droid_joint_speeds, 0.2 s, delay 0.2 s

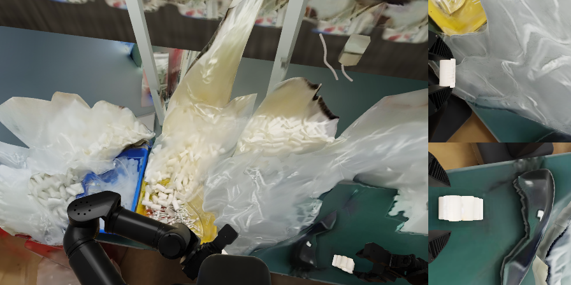R joints 71 -46 -62 -124 -6 12 76, 196 -474 77, 15 34 -93, 92 -38 1, 56. L joints 91 138 73 -148 134 23 70, 216 9 98, 23 -29 -93, -72 -69 4, 31. Camera 22 35 1252, 49 1 -87, 2 -100 0

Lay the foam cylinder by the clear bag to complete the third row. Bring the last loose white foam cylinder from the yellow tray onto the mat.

[0.00, 0.00, 0.00, 0.00, 0.00, 0.00, 0.00, 0.41, -0.01, 0.50, 0.06, 0.32, -0.07, 0.16, -0.16, 0.67]
